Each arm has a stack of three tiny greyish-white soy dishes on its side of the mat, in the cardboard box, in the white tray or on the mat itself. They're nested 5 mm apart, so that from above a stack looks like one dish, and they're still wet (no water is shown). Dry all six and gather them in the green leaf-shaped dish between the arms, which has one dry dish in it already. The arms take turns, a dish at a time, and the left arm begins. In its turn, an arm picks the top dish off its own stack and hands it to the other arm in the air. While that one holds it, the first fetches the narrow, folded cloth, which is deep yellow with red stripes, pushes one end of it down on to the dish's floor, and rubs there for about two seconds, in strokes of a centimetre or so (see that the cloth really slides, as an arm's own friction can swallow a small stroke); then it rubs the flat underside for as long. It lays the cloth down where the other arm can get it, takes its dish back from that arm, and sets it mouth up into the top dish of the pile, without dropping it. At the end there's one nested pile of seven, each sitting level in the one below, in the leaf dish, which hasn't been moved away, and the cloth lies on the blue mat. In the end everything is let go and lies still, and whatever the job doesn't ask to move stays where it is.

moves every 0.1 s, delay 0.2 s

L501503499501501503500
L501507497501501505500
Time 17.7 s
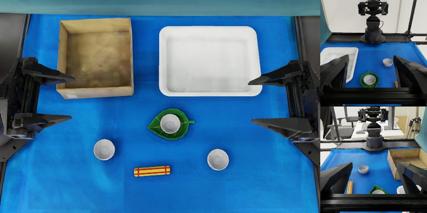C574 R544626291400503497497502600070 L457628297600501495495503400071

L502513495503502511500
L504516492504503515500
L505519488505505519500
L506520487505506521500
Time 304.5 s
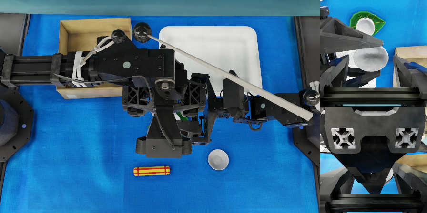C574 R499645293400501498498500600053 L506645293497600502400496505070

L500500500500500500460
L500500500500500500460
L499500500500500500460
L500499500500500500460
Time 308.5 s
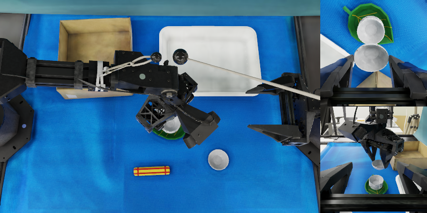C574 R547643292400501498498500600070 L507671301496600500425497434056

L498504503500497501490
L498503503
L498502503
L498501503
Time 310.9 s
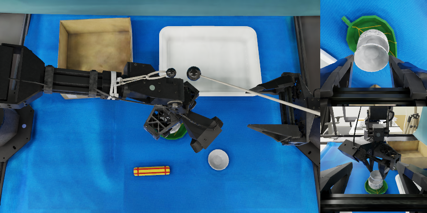C574 R547643292400501498498500600070 L510682300496600499429497430056

L501506496
L500504496
L500502496
L500501496
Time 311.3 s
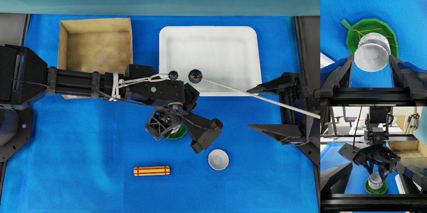C574 R547643292400501498498500600070 L510684300496600499429497430056

L499501497
L499501496
L500500497
hold
hold
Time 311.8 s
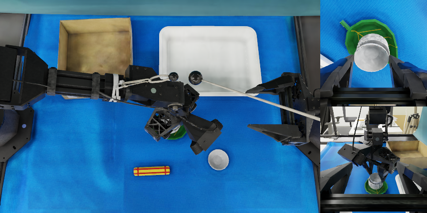C574 R547643292400501498498500600070 L510684299496600499429497430056

hold
L500501500
L500503499
L499504500
L499505500
L499503500
L499502500
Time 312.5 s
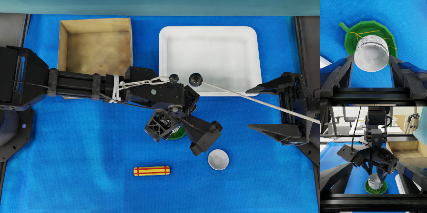C574 R547643292400501498498500600070 L510685299496600499428497431056

hold
hold
L500501500500501500514
L499501500500501501513
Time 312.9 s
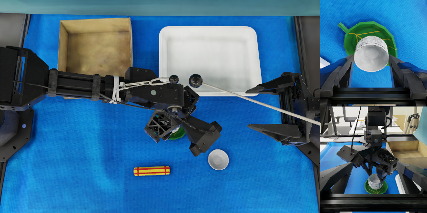C574 R547643292400501498498500600070 L510685299496600499428497431056

L499501500500500501512
hold
hold
hold
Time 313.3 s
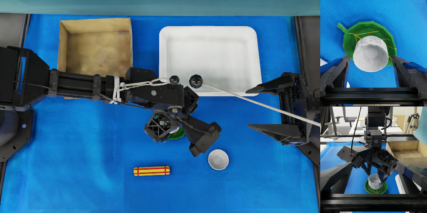C574 R547643292400501498498500600070 L510686299496600499427496431068

hold
R499502497500500498500 L501495500
R498504496501499496500 L502490501
R496507490501496490500 L500482500500498495500
R494509488502495486500 L498475500500497492500
R493511484503493483500 L493470500500494486500
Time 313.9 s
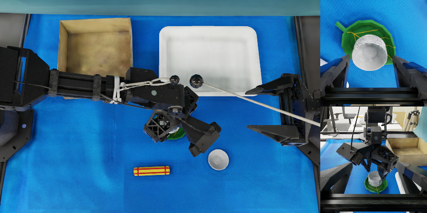C574 R547645292400505498498500600070 L509686299494600499428496431068

R493512482504492481500 L489470500499492482500
R492513482504492480500 L485474500499491479500
R492514483504493480500 L483476500498490478500
R492514483505492480500 L483478500497490478500
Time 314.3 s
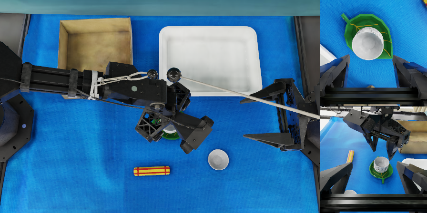C574 R546649288403523493492498600070 L507679299506600499432504427068

R493513483505492480500 L483478499497491478500
R493514482506491480500 L483480499496491478500
R493513482505491480500 L482480499496491478500
R492512482505492481500 L482481499495491479500
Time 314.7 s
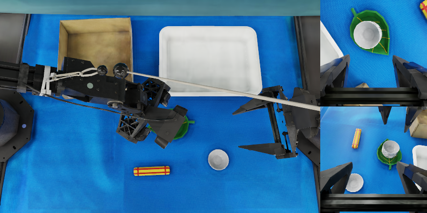C574 R543656282415550487482494598070 L499671299534594499445519419068

R493512482505492481500 L482482499494492479500
R493513482506491481500 L482482499494492479500
R493512484506491481500 L482483500494492479500
R495514486507491481500 L482483499493493479500
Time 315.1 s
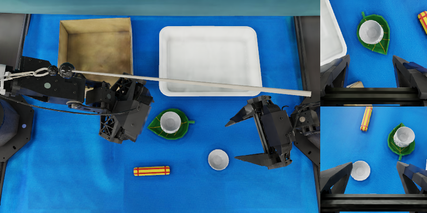C574 R541662277431571484471494596070 L492664299557582498460526412068

R496515487507491482500 L482484498493494479500
R497515490508490482500 L482485497492495480500
R498516493508490482500 L482485498492495480500
R498516495508490482500 L481486498491496480500
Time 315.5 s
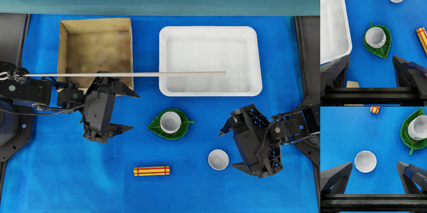C574 R539669273452587485460494592070 L484658299576565498475526407068

R499517495507490482500 L482485498491496480500
R499517494506490482500 L481486498491497480500
R499516494506490482500 L481487499491497481500
R499514494505491483500 L482488498490497482500
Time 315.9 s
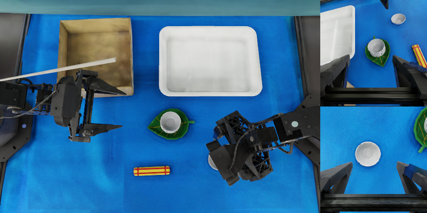C574 R539678272476597490449496586070 L477652298590543497487521403068

R499511494504492486500 L484490498491498484500
R499507495503493490500 L487493498493499487500
R499502495502495494500 L489496499495500490500
R499499496501496497500 L491498498496500492500
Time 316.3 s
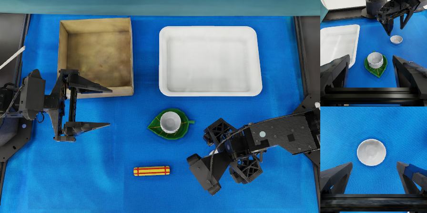C574 R539685271497600495442503581070 L471647298598521497494513401068

R499497496500497498500 L493499499496500494500
R499497496500497499500 L494499499496500494500
R499496496500497499500 L494501499497500495500
R499495496 L494501499497500495500
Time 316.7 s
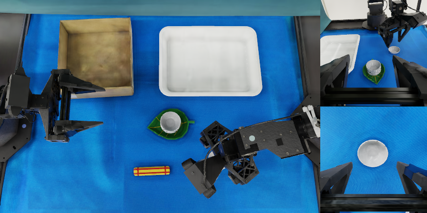C574 R539687271503600496439505579070 L468645298599510497496508400068

R499494496 L494502499496501496500
R499494496 L496503498497501498500
R499494497 L498505499
R498495497 L500507500
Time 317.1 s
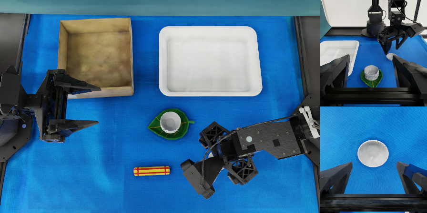C574 R540687271505600497439506579070 L466643298600502496496504400068

R498495498 L500507500
R499496499 L500508500
R500497500 L500508500
L500507500
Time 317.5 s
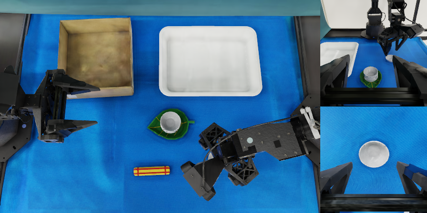C574 R539686270504600497438505578070 L466643298600501496496504400068

L500504500
hold
hold
hold
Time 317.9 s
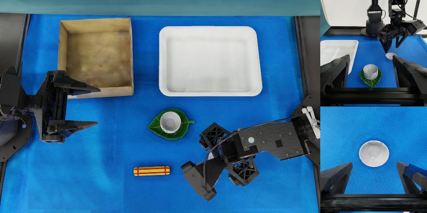C574 R539686270504600497437505578070 L466644298600502496496504400068

hold
R500505500
R500509500
R502514500
R505518501
R506520502
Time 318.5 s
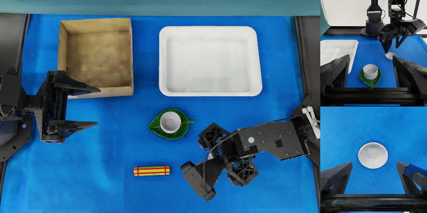C574 R538686270502600496437504578070 L466644298600502496496504400068

R507518502
R507517502
R507516502
R507516502
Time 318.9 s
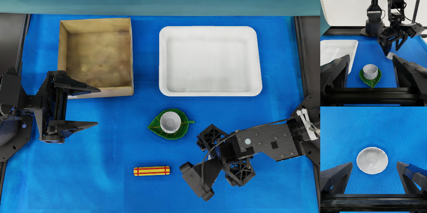C574 R538689270501600496437504578070 L466644297600502496496504400068

R508516502
R507513503
R508510502
R507508502
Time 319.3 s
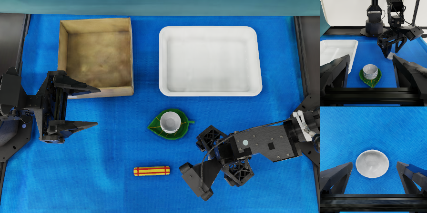C574 R538692270501600496437504578070 L466645297600502496496504400068

R508508502501501497500
R507508502
R508508502
R505505502
R503503501
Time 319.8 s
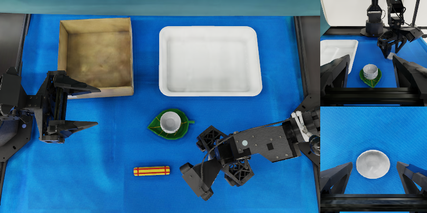C574 R538693270502600496437504578070 L466645298600502496496504400068

R502502500
hold
hold
hold
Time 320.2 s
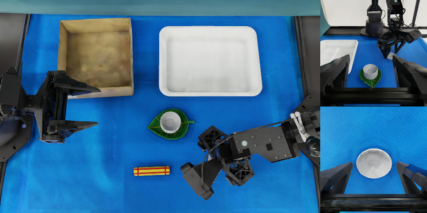C574 R540694270504600497438505578070 L466645298600502496496504400068

hold
R500500500500500500460
R499500500500500500460
R500500500500500500460
R500500500500500500460
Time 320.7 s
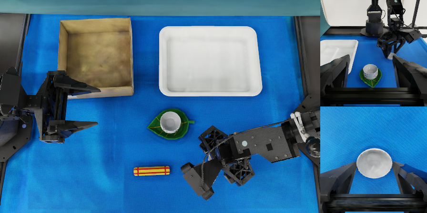C574 R540695270504600497438505578057 L466645298600502496496504400068

R500500500500500500460
R499499500500500500460
R500496500 L502499500
R500492500 L504500500
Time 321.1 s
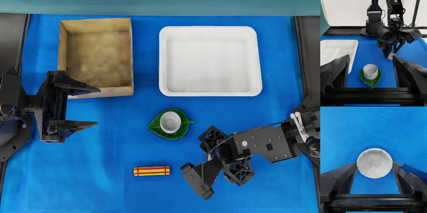C574 R540695270504600497438505578055 L466645298600502496496504400068

R499481500500496500490 L508500499
R495469500499493502490 L512498499
R489458501499489503490 L515495498
R487453502499487503490 L515495498
R487459504499488503490 L513494497
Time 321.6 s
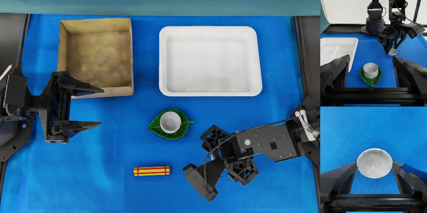C574 R541690270507600498433506574055 L468646298600504496496503400068

R486458507499488503490 L512495497
R484456508499487503490 L512495496
R483455508499487503490 L512495496
R478457510499487503490 L513495496
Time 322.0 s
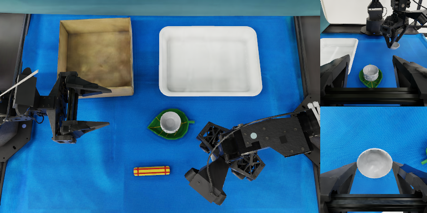C574 R539677271507600498422506562055 L472647298600504497497503400068

R473459513499486503490 L514494496
R474465514499488502490 L513494497
R471473517500488502490 L512495496
R467476518500487502490 L512494497501502498500
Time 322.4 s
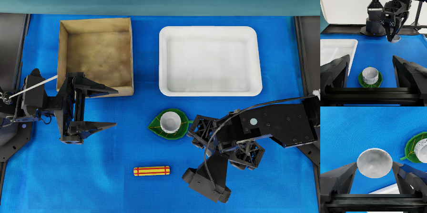C574 R532665274506600499412506547055 L476647298600504497497503400068

R465477520500487502490 L512494496
R464478521500487501490 L512494497
R464477521499487501490 L513494499
R465477521499487502490 L513494499
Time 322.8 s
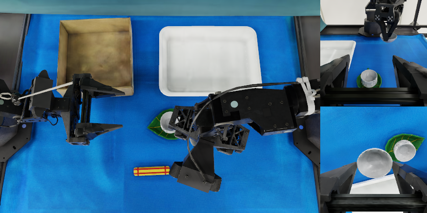C574 R523658279506600500405506531055 L479647297600504495495504400068

R465477521499487502490 L514493498
R464476521499487502490 L515493498
R470479517499490502490 L513493498
R477481515500492502490 L518493497
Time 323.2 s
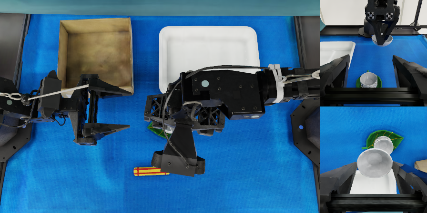C574 R511653286506600501401506513055 L483648297600505495495504400068

R481483512500493502490 L523494497
R488486508500496502490 L529492498
R493488506499499503490 L529492497
R497491504 L524492498
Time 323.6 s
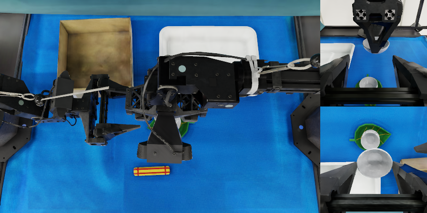C574 R504649290507600501400507503055 L490648297600505495495504400068

R498491503 L520492498
R498491503 L517492498
R498491503 L515492498
R499491503 L513491498
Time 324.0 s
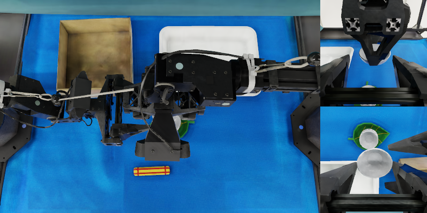C574 R503649290507600501400507502055 L497648296600504495495504400068

R500494502 L511491498
R500494500 L508492498
R500495500 L508492498
R500495500 L509490498
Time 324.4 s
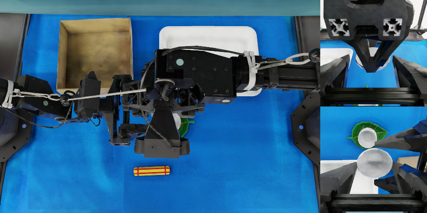C574 R502648291506600500400506503055 L501648296600505495495504400068

R500497500 L510490498
R501498500 L507491498
L504491498
L502490498
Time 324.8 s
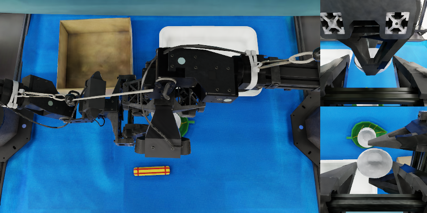C574 R502647291505600500400505502055 L503648296600505495495504400068

L502490498
L502491498
L502491498
L501491498
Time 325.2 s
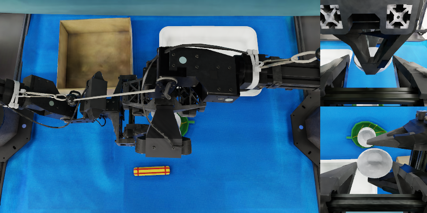C574 R502646291504600500400504502055 L504648296600505495495504400068

L500493499
L500494499
L500496499
hold
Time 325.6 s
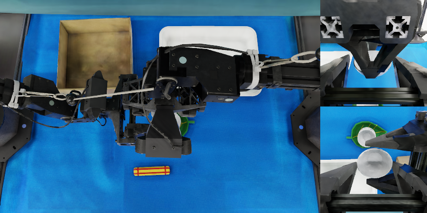C574 R502646291504600500400504502055 L504647296600503495495504400068

hold
hold
hold
hold
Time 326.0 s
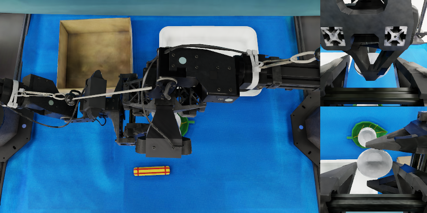C574 R503647291505600500400505502055 L504646296600503495495504400068

hold
L500500500500500500460
L500501500500500500460
L500501500500500500460
L500500501500500500460
L500500501500500500460
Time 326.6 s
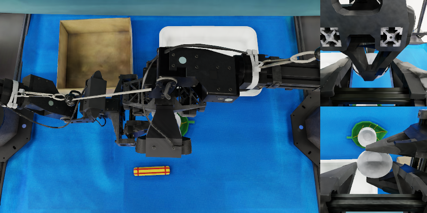C574 R503647291505600500400504502055 L504646296600503495495504400054

L500500501500500500460
R500500499500500500514
R500500499500499500514
R499500499500499500512
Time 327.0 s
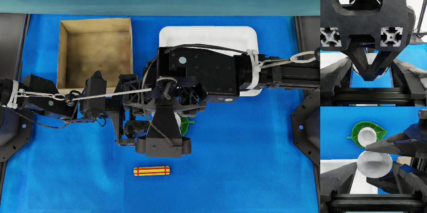C574 R503647291505600500400504502055 L504646296600503495495504400054

hold
hold
hold
hold
